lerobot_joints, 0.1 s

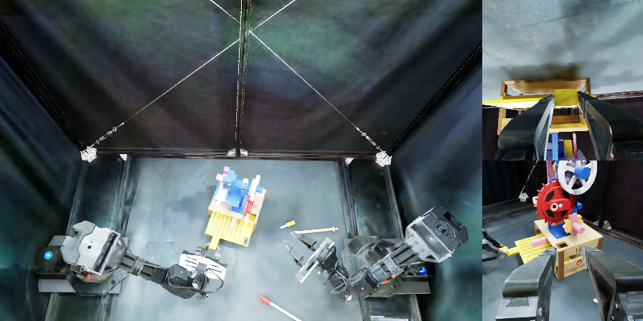R joints 34 -9 64 82 -83 -35, 48 -162 196, 69 72 -4, 73 -69 2, 27. L joints -17 17 28 55 60 54, 50 81 58, 67 -20 -71, 28 96 -1, 24. Camera -214 21 1231, 45 -3 -89, 0 -100 3
{"right_j1.pos": 34.3, "right_j2.pos": -8.8, "right_j3.pos": 64.4, "right_j4.pos": 81.6, "right_j5.pos": -82.7, "right_j6.pos": -34.7, "right_grip.pos": 45, "left_j1.pos": -16.5, "left_j2.pos": 17.2, "left_j3.pos": 28.4, "left_j4.pos": 54.8, "left_j5.pos": 59.7, "left_j6.pos": 53.5, "left_grip.pos": 40}

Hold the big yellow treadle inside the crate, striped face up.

{"right_j1.pos": 34.3, "right_j2.pos": -8.8, "right_j3.pos": 64.4, "right_j4.pos": 81.6, "right_j5.pos": -82.7, "right_j6.pos": -34.7, "right_grip.pos": 47, "left_j1.pos": -15.8, "left_j2.pos": 17.6, "left_j3.pos": 27.2, "left_j4.pos": 54.9, "left_j5.pos": 59.7, "left_j6.pos": 54.2, "left_grip.pos": 21}
